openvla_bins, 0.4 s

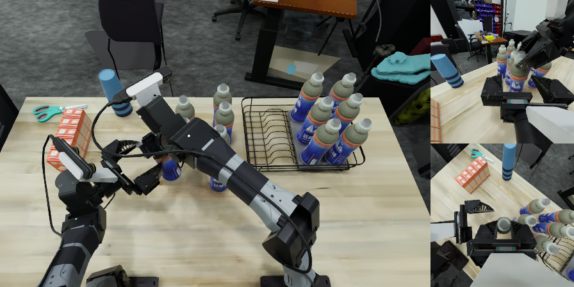R -165 -16 707, -45 -5 89, 74 -58 34, 38. L -194 29 719, 65 -59 48, 76 57 -33, 93. Camera 848, 1 -50 -86

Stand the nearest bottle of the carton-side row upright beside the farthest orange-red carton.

121 126 130 129 125 121 0 129 128 128 128 128 129 255
